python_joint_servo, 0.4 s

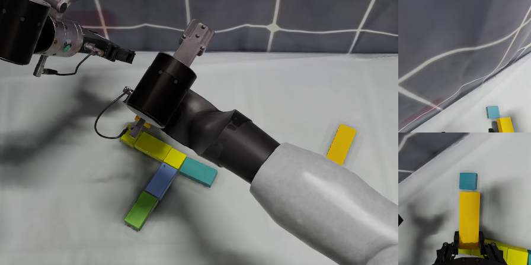R joints 59 -4 -69 -51 127 6 -65, 549 85 54, 37 16 -91, -44 -84 -32, 30. L joints -74 33 84 -64 -81 47 3, 637 147 134, 50 -28 -82, -50 -87 0, 70. Camera 117 -6 852, 45 0 -90, 1 -100 0
right.servo_j([1.025, -0.071, -1.209, -0.884, 2.220, 0.102, -1.133])
right.gripper.move(0.030)
left.servo_j([-1.293, 0.576, 1.461, -1.117, -1.416, 0.819, 0.049])
left.gripper.move(0.070)

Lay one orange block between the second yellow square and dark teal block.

right.servo_j([1.021, -0.117, -1.212, -0.836, 2.211, 0.068, -1.113])
right.gripper.move(0.017)
